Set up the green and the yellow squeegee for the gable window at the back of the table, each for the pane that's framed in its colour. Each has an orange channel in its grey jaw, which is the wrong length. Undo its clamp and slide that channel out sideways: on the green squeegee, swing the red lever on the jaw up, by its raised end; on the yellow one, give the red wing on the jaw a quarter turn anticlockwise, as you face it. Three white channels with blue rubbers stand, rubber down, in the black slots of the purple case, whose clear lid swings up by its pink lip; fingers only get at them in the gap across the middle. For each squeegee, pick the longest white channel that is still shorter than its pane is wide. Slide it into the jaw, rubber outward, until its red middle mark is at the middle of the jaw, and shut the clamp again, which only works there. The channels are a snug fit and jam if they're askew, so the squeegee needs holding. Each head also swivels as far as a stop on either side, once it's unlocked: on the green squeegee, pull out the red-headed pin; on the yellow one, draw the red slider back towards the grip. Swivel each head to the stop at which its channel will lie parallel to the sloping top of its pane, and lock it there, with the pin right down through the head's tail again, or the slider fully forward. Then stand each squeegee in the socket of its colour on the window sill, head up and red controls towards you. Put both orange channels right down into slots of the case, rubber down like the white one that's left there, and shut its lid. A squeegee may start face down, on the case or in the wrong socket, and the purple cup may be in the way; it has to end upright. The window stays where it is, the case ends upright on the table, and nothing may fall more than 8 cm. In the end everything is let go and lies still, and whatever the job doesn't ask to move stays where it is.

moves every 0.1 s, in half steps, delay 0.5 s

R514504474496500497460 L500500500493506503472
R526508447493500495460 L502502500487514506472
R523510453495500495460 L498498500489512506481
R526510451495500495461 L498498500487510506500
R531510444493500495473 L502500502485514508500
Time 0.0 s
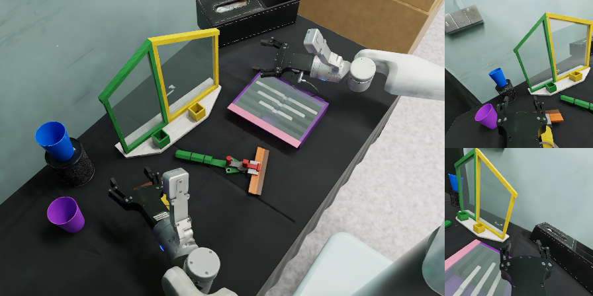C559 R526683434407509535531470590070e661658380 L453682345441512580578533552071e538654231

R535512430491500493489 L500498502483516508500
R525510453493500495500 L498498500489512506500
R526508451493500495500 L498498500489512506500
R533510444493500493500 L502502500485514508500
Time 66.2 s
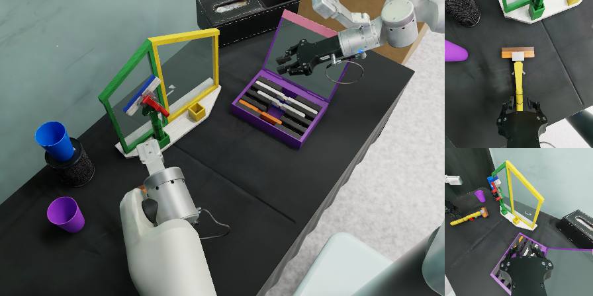C559 R536666408414550504505500600022e672617407 L478693317493599516590500543040e506610235

hold
L497518504
L497534506
L500532500
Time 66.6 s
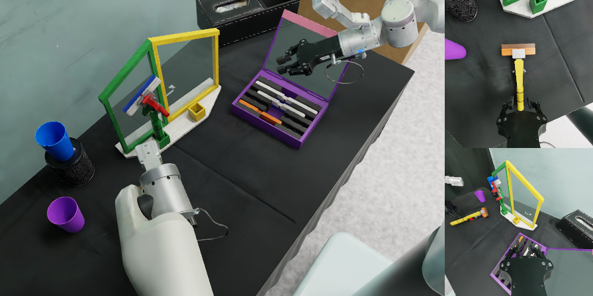C559 R536666408414550504505500600022e672617407 L478693316494599513591500542040e505607237

L502528500496500497500e493486519
L500526502e490480523
L496520501
L496514501
L498514502
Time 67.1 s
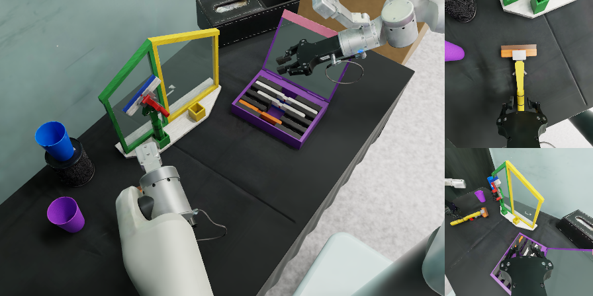C559 R536666408414550504505500600022e672617407 L478697317494599513591500542040e504608239

L500516500e496484514
L502518500e494480515
L496514499
L498510502
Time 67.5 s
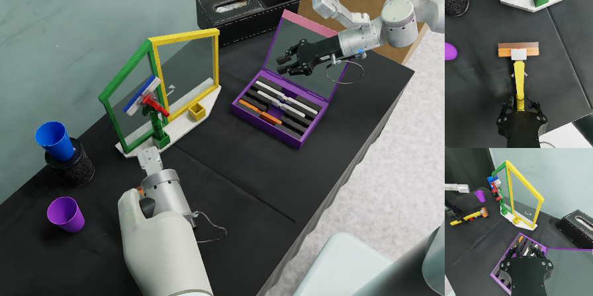C559 R536666408414550504505500600022e672617407 L477701318495599512591500542040e503606242

L500506500500500500461
L500504498500500500461
L500504498500500500473
L500502498498500500480
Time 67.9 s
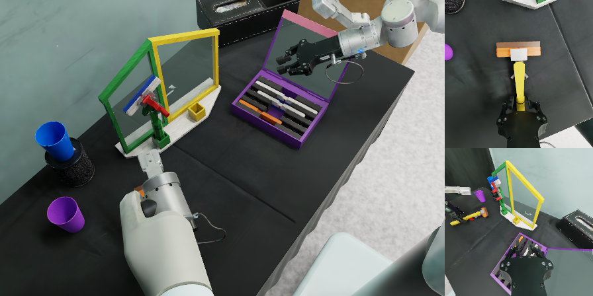C559 R536666408414550504505500600022e672617407 L477705318495599512591499542040e503605244

L501502496498498500480
L501502496500498500480
hold
Le499492504
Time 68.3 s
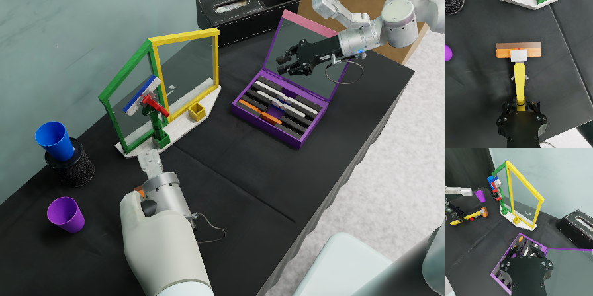C559 R536666408414550504505500600022e672617407 L477705318495599513591500542022e503605245

Le499492504
hold
hold
hold
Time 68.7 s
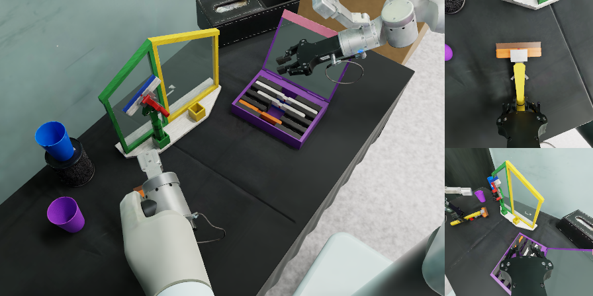C559 R536666408414550504505500600022e672617407 L477705318495599513590499543022e503604245

R491496495508496503518 L500478498
R483494491517490507518 L500454498
R474492484525484510512 L498434516511496506490
R470490483531482511500 L497426532523492510490
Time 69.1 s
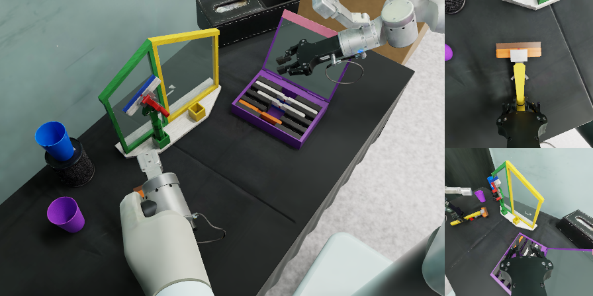C559 R536666408414550504505500600022e672617408 L477705318495599513590499543022e503603244

R466490481531480511500 L503438535531488511490e510474449
R466490481531480511500 L503450535534484513490e514482447
R468488483531482511500 L505464531534484513490
R468488481531482511500 L509470532534486513490
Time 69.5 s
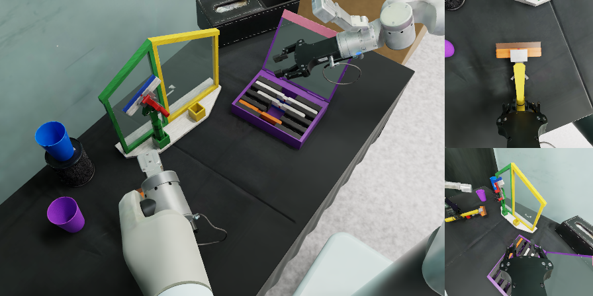C559 R533665406411546504498488599039e670618408 L478699317494599513590500544022e503601241

R468488483531480511500 L511474534534486513490
R466490483531480511500 L511472536535484511490
R468490485531482511500 L509472536535484511490
R470490483531480511500 L508472538535486511490
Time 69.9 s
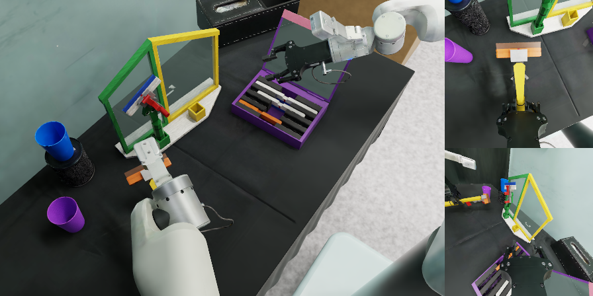C559 R527663403408539502487464593039e666620408 L478690324483593533585497553022e505599232

R474492486532480513500 L510472538533486511490
R475492488532482513500 L510470538532486513490
R477496489530484513500 L510470540534486513490
R475492488530484513500 L512472542535486511490
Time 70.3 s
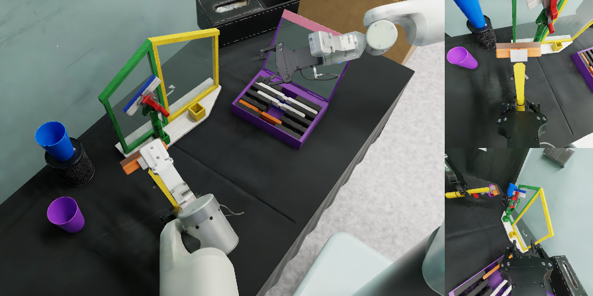C559 R520661399405532497478443579039e661622409 L480685330469580551579491561022e508601225

R479496489532482513500 L514474543533486511490
R479494491532482513500 L514472543533486511490
R481496493530484513500 L516472545535488511490
R481494491530484515500 L516472545535488511490
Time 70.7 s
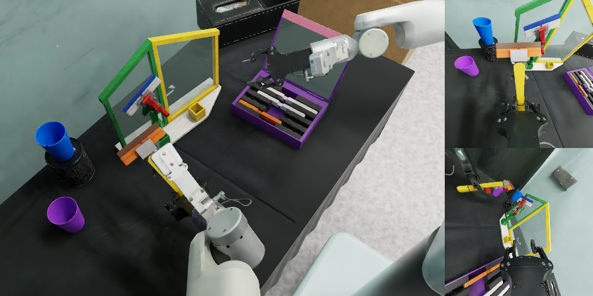C559 R515660396404524490475424560039e657623410 L480680337456562564573484566022e509605224

R485498494532484515500 L514474543533486511490
R485498494532482515500 L512472544533486511490e503558547
R485498494530482513500 L511472546535486511490e507560550
R485498494530484513500 L510472542535486509490
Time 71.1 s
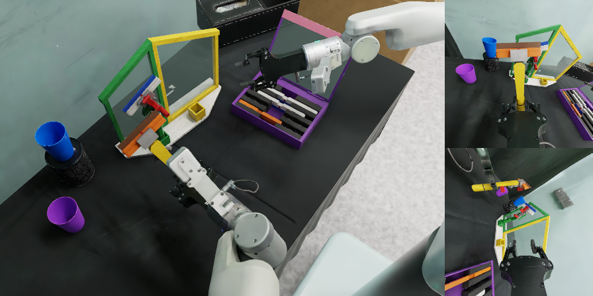C559 R512659394403519483476410537039e652624410 L482674345444541572568474569022e508611229

R487498494532484515500e478510497 L514472545533486509490
R487498494532484515500e478510497 L509468546535486511490
R488500496530484517500 L511468546535486511490
R489500494530484515500 L510472544535486511490
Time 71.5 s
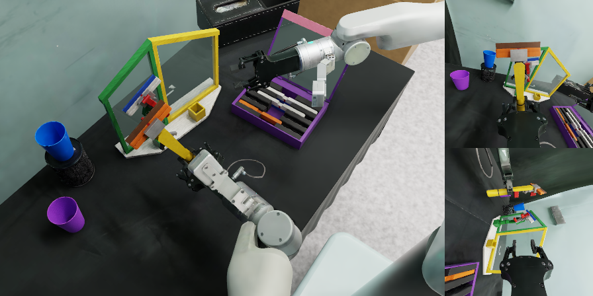C559 R509659392405514474483402512039e648625410 L483668353433518572563464569022e509621239

R488502496530484515500 L510470544535486511490e557582553
R490498497530482515500 L508472544535484511490e569586551
R490502497530484515500 L503482531529484506490
R490498497532484517500 L506484529525488506490
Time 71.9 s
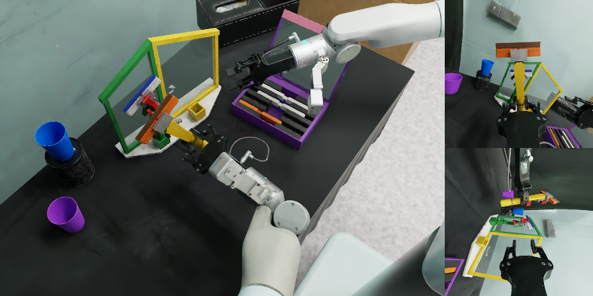C559 R506659390407510465494401487039e643626409 L485663360425496566559453565022e513633251

R490500497532484515500 L501484518516494504490e541534522
R490500500532484515500 L499492508e533528497
R490500499532484517500 L494498497
R490500499530484517500 L498494500
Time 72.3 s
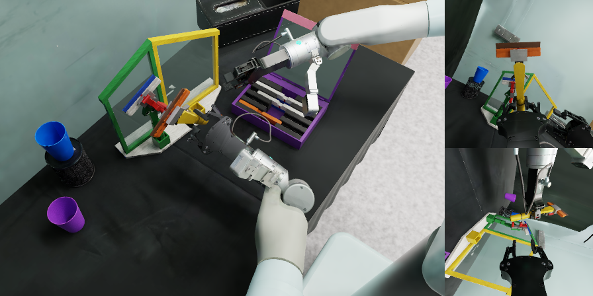C559 R505660389411509456507407465039e638625409 L487658368420476555558444560022e522646260

R492500497530484515500 L499490504
R492500499532484515500 L499490504e524520491
R492500499532484517500 L500490502e530524488
R490500499532484517500 L497504495
